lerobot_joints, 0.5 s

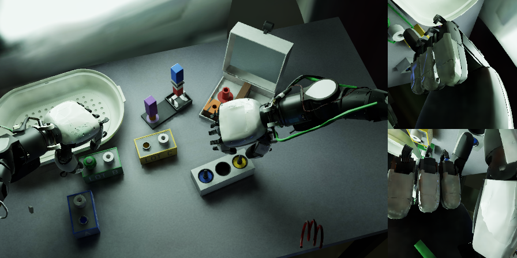R joints -26 -58 61 -88 24 4, 391 -96 74, -43 25 -87, -49 -87 -1, 18, tips 42 95 67, 45 51 71, 24 75 5, 38 73 -10, 51 70 -25. L joints 34 -65 99 81 -47 -7, 501 221 75, -39 -31 -87, 61 -79 1, 37, tips 34 -100 76, 37 -37 79, 22 -73 12, 37 -72 -1, 51 -71 -14. Camera -18 164 1008, 46 -17 -87, -35 -94 0
{"right_j1.pos": -26.0, "right_j2.pos": -58.4, "right_j3.pos": 61.0, "right_j4.pos": -88.0, "right_j5.pos": 23.9, "right_j6.pos": 3.7, "right_grip.pos": 19, "right_thumb_x.pos": 42.1, "right_thumb_y.pos": 95.1, "right_thumb_z.pos": 66.9, "right_index_x.pos": 44.9, "right_index_y.pos": 51.4, "right_index_z.pos": 71.5, "right_middle_x.pos": 24.1, "right_middle_y.pos": 75.0, "right_middle_z.pos": 4.9, "right_ring_x.pos": 38.1, "right_ring_y.pos": 72.7, "right_ring_z.pos": -9.8, "right_little_x.pos": 50.8, "right_little_y.pos": 69.5, "right_little_z.pos": -25.4, "left_j1.pos": 33.6, "left_j2.pos": -64.9, "left_j3.pos": 98.9, "left_j4.pos": 81.0, "left_j5.pos": -47.1, "left_j6.pos": -7.3, "left_grip.pos": 39, "left_thumb_x.pos": 34.4, "left_thumb_y.pos": -100.1, "left_thumb_z.pos": 75.7, "left_index_x.pos": 36.6, "left_index_y.pos": -37.4, "left_index_z.pos": 78.5, "left_middle_x.pos": 22.0, "left_middle_y.pos": -72.8, "left_middle_z.pos": 12.2, "left_ring_x.pos": 37.0, "left_ring_y.pos": -72.0, "left_ring_z.pos": -0.6, "left_little_x.pos": 51.4, "left_little_y.pos": -70.6, "left_little_z.pos": -13.8}

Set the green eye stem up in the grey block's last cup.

{"right_j1.pos": -26.0, "right_j2.pos": -58.1, "right_j3.pos": 60.9, "right_j4.pos": -88.4, "right_j5.pos": 23.9, "right_j6.pos": 3.9, "right_grip.pos": 25, "right_thumb_x.pos": 42.2, "right_thumb_y.pos": 94.4, "right_thumb_z.pos": 66.7, "right_index_x.pos": 44.9, "right_index_y.pos": 52.0, "right_index_z.pos": 71.2, "right_middle_x.pos": 24.1, "right_middle_y.pos": 75.0, "right_middle_z.pos": 4.9, "right_ring_x.pos": 38.1, "right_ring_y.pos": 72.7, "right_ring_z.pos": -9.8, "right_little_x.pos": 50.8, "right_little_y.pos": 69.5, "right_little_z.pos": -25.4, "left_j1.pos": 37.6, "left_j2.pos": -67.5, "left_j3.pos": 101.1, "left_j4.pos": 75.9, "left_j5.pos": -47.5, "left_j6.pos": -3.3, "left_grip.pos": 37, "left_thumb_x.pos": 34.5, "left_thumb_y.pos": -99.5, "left_thumb_z.pos": 75.5, "left_index_x.pos": 36.6, "left_index_y.pos": -38.0, "left_index_z.pos": 78.4, "left_middle_x.pos": 21.9, "left_middle_y.pos": -72.8, "left_middle_z.pos": 12.2, "left_ring_x.pos": 37.0, "left_ring_y.pos": -72.0, "left_ring_z.pos": -0.6, "left_little_x.pos": 51.4, "left_little_y.pos": -70.6, "left_little_z.pos": -13.8}
